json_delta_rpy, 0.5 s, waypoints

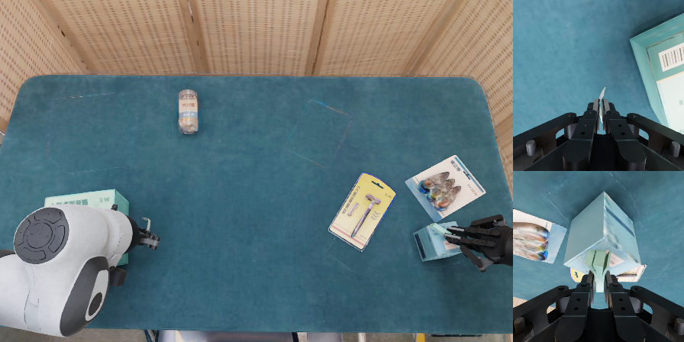R 437 -437 111, 32 57 -76, -87 50 1, 11. L 377 249 125, 21 -4 -98, 21 98 0, 4. Camera 245 -13 876, 37 3 -93, 9 -100 0

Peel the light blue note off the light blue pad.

{"right": {"position": {"x": 0.1, "y": 0.5, "z": 2.4}, "rotation": {"roll": -0.1, "pitch": 0.0, "yaw": 0.0}, "grip": 0.47}, "left": {"position": {"x": 0.1, "y": 0.0, "z": -0.1}, "grip": 0.00}}
